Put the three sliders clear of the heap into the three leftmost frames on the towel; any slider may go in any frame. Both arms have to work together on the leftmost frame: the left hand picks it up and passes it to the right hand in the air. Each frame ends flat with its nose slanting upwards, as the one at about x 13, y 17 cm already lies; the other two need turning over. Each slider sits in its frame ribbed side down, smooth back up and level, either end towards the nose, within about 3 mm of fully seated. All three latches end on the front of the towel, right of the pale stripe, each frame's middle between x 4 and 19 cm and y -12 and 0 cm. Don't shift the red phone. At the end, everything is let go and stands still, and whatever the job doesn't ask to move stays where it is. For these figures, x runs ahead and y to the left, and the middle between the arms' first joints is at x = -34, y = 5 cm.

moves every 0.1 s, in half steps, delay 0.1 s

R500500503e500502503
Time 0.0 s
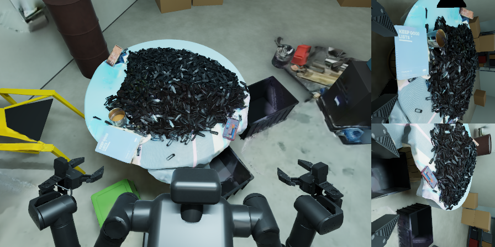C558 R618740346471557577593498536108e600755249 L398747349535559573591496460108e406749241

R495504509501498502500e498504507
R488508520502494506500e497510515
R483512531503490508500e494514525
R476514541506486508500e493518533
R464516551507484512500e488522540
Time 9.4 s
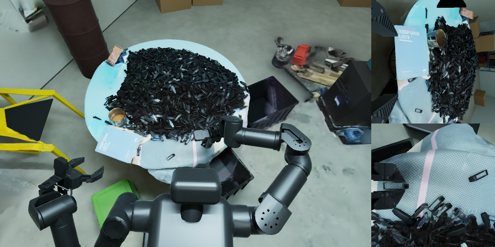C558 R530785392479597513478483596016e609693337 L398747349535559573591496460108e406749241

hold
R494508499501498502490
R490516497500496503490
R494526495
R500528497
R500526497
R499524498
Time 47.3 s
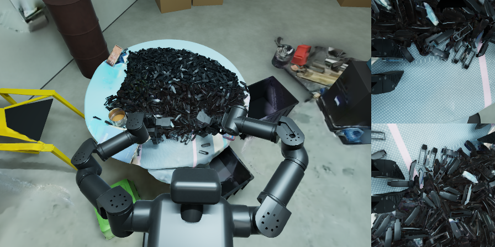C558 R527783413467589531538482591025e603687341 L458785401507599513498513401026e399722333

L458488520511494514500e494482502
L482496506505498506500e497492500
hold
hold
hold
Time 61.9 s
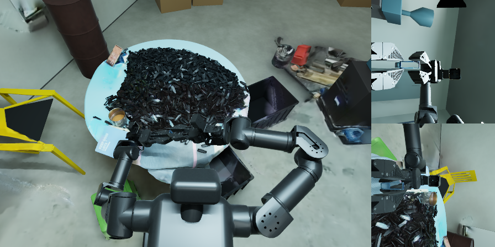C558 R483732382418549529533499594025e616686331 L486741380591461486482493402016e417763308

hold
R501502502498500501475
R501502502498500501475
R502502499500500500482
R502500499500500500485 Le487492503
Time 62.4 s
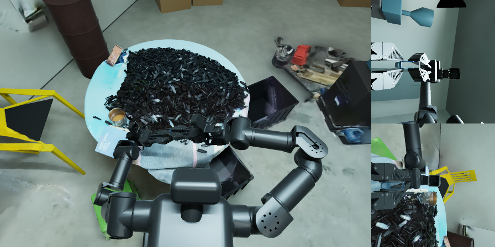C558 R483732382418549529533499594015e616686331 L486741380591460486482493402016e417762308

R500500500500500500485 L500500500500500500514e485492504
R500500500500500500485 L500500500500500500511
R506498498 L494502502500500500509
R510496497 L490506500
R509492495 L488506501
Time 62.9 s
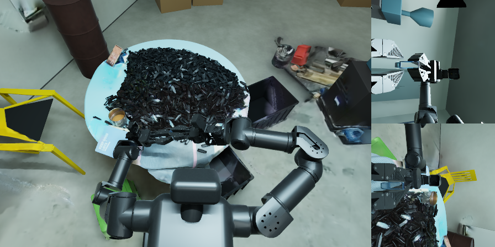C558 R484732382418549530534499594015e616686331 L485741380591460486482493402025e416761308

R506490495 L488506501
R506490495 L490504500
R506492495 L490504500
R504492495 L490504500e482488503
R504492495 L493502501e481488505
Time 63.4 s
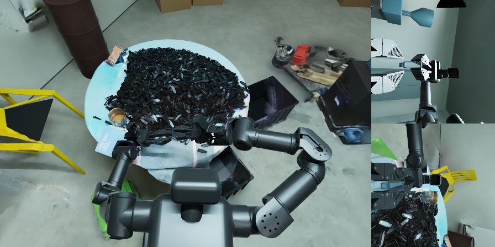C558 R486731381418549530534499594015e618685329 L483742380591460486482493402025e415761309

R506482495 L493498501
R508474494 L490490500
R505476496 L493490501
R500486497 L497494500
R499494498
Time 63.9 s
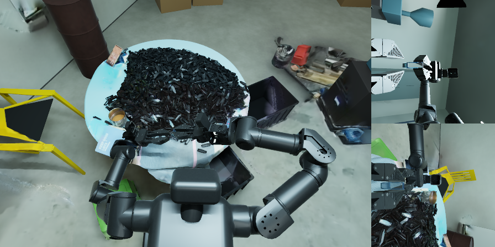C558 R488728381418549530534499594015e619684327 L481741380591461486482493402025e412759309

R498496497
R498496497
R499496498
R499496498
hold
hold
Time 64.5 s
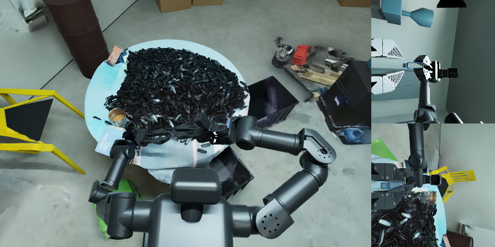C558 R488728381418549530533499594015e619684328 L481741380591460486482493402025e412759309

R500508500500498497490e495500504
R501536504500492487490e485500514
R507572515500484474490e472500529
R518608524499478463490e459504539
R536636533496478452490e448506548
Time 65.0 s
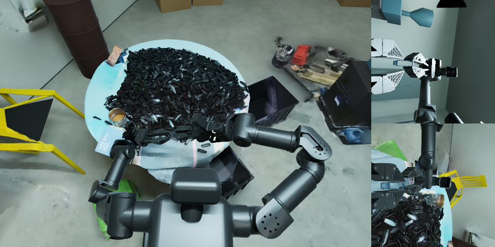C558 R490740383425562521522494597015e613684332 L481741380591460486482493402025e412759309

R559652540494480444490e435510553
R582654547489484437490e428512554
R603646554486490433490e418516554
R617624556484498431490e411520549
R620596551484508434490e411522542
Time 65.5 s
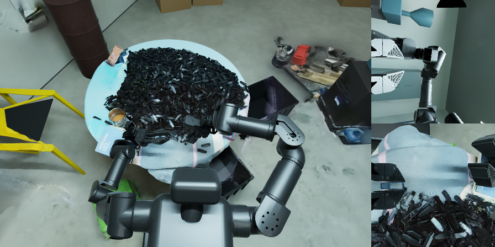C558 R513777395470595505506496600015e596687344 L481741380591460486482493402025e412759309

R613568544485514441490e413524535
R598540535488520449490e417524527
R580520524491524456490e426522519
R557508514494522466490e435520515
R535502509497516477490e452516510
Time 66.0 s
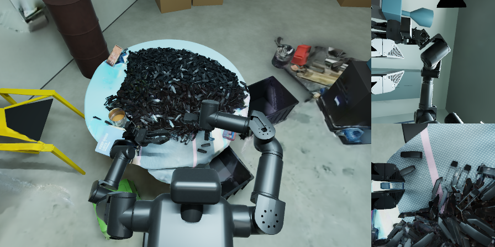C558 R537785403514599496523501597015e578691351 L481741380591460486482493402025e412759309

R521502504497510487490e471510505
R506504501498504494490e486506501
R503504500
hold
hold
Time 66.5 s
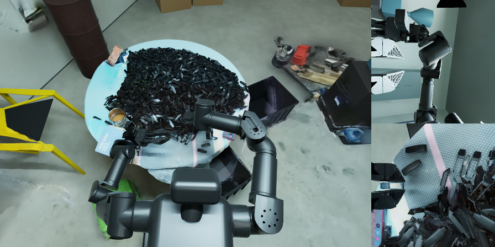C558 R540785404519598494527500596015e572693352 L481741380591460486482493402025e412759309

hold
hold
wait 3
R500512500
R498524501
R496530501
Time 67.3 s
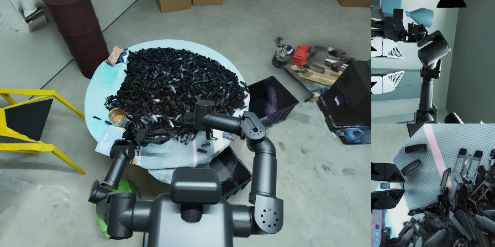C558 R540788404520598494528501596015e572694352 L481741380591460486482493402025e412759309

R495530504501500502490
R495528504
R497516502
R497508502
R496502505
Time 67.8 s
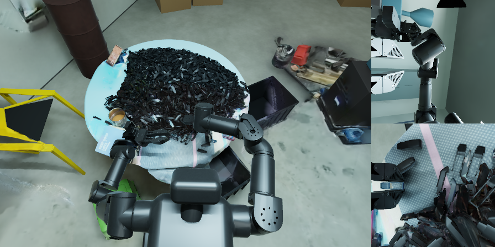C558 R539793404519598493528501596015e571698352 L481741380591460486482493402025e412759309

R498502504e498488501
R498500504e498486501
R501496504503500500514
R501496504503500500511
R501486504501500502509
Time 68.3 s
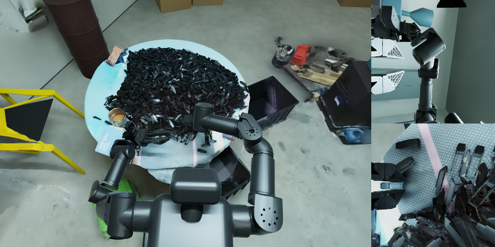C558 R539793404519598494528500596022e571696352 L481741380591460486482493402025e412759309

R500476503
R498466501
R500466500
R503468500
R503468500e499464498
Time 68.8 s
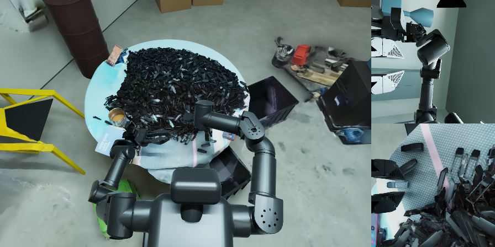C558 R539787404518598494527500596025e571692352 L481741380591460486482493402025e412759309

R500468500e496462498
R502468509
R502484506
R500496500
hold
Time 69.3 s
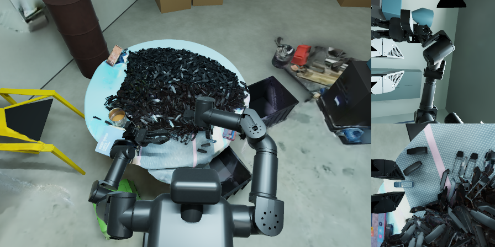C558 R539782404518598494528500596025e571688352 L481741380591460486482493402025e412759309

hold
R495498504e500500500
R485498514505502506500e504504499
R471498531512508516500e513514500
R464496548516514523500e520522500
R464490561518520529500e523530500
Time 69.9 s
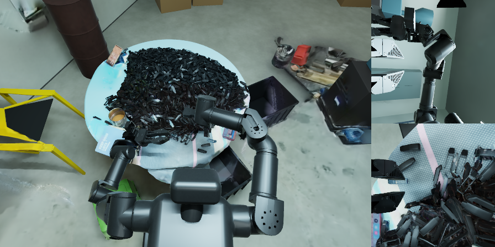C558 R534781410509600501532496595025e573690352 L481741380591460486482493402025e412759309

R471486573522524531500e529536498
R487482581523532533500e532540495
R509480587523540533500e535542493
R539480589523548533500e540544489
R571486584521554530500e543546487
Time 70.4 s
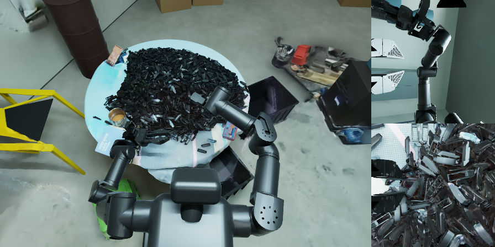C558 R534776433487596524561489578025e580700350 L481741380591460486482493402025e412759309

R602494575515556526500e543546484
R623504561510558523500e541544481
R641516545508560519500e541542481
R646526526504558515500e541538478
R645530507501554512500e538534478
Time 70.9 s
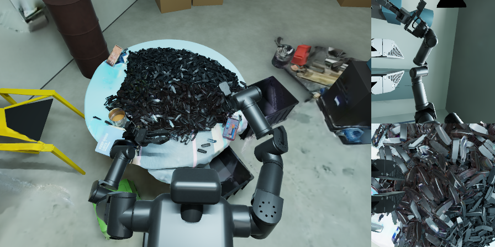C558 R567777448488590542593495537025e590709346 L481741380591460486482493402025e412759309

R630530495499546508500e534528479
R611530487498538507500e526522482
R583524486498530504500e519516485
R549516488497518502500e511510491
R519508495498506501500e503504498
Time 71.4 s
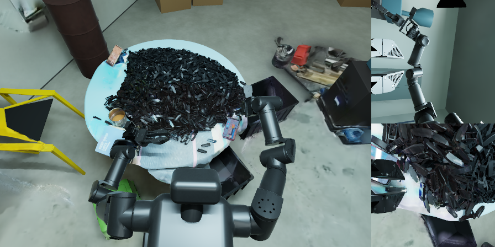C558 R591783445497590543600500507025e597715342 L481741380591460486482493402025e412759309

hold
hold
hold
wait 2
R499508506500506500500
R502516509500512500500
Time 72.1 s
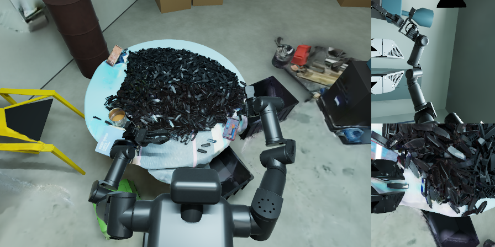C558 R592783446498590543600500505025e597715342 L481741380591460486482493402025e412759309

R501524504500510500500
R501528502
R503528498
R502526499
R502518499
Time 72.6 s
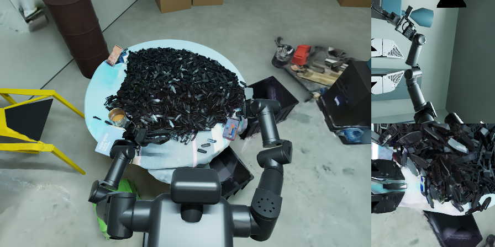C558 R592789447500590543600500501025e594717342 L481741380591460486482493402025e412759309

R500510497
R502504499
hold
hold
Re506490501
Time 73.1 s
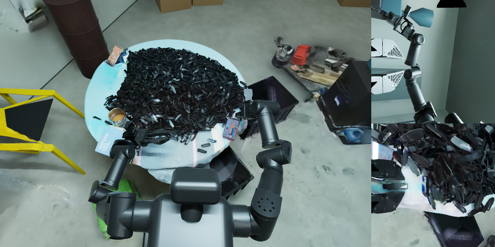C558 R592790447500590543600500501025e594718342 L481741380591460486482493402025e412759309

Re506488501
R513496500500500497475
R503496500500500500475
R497486500498500501483
R497474500500500500486
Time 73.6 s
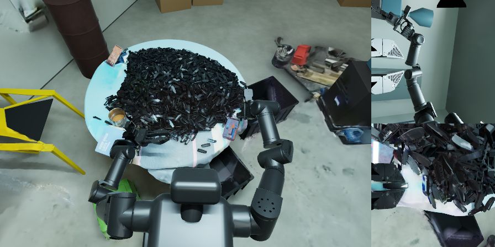C558 R592790446500591542600500501015e595716342 L481741380591460486482493402025e412759309

R497468502500500500486
R500470503501500502486
R500468503
R502468499
R500480500
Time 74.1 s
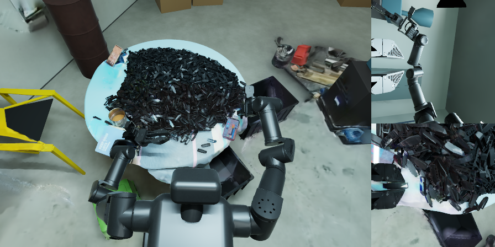C558 R592783446499590543600500501015e596714343 L481741380591460486482493402025e412759309

R501492502
hold
hold
hold
hold
hold
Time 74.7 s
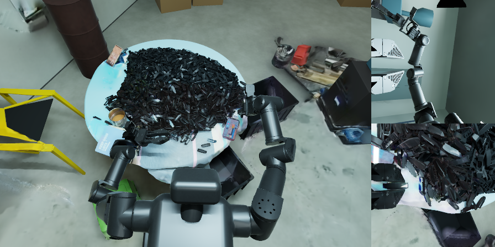C558 R592782447499590543600500501015e596713343 L481741380591460486482493402025e412759309

hold
hold
R495496504500498500490e498496501
R483488511503492500490e497492502
R462476522507484499490e498490504
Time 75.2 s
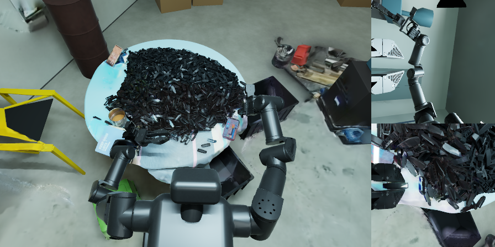C558 R591781447498590544600500503015e596712343 L481741380591460486482493402025e412759309

R444466529510478500490e498484504
R429458530511472501490e499480506
R417454524511464501490e501476504
R405458515510458500490e501472504
R400466502506454498490e499468506
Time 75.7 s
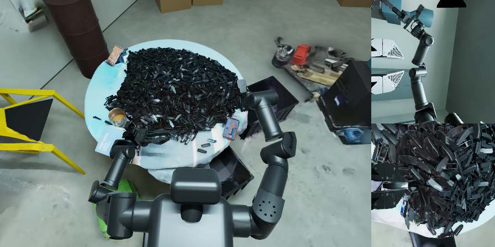C558 R572771453484585549595501530015e596707344 L481741380591460486482493402025e412759309

R398478483503450498490e501466504
R402488465498448497490e504466502
R413506443491448495490e504466502
R425518426488448494490e506464501
R443528410482450493490e509466498
